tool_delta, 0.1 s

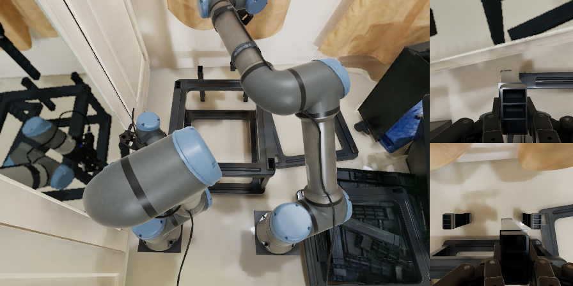R 79 724 953, 0 98 21, 100 0 -2, 27. L -325 978 419, -31 95 -10, 14 14 98, 27. Camera 1245, -2 88 47, 100 2 0

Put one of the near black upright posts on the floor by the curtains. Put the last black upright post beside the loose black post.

R496500514500500500474 L498514506498499499474
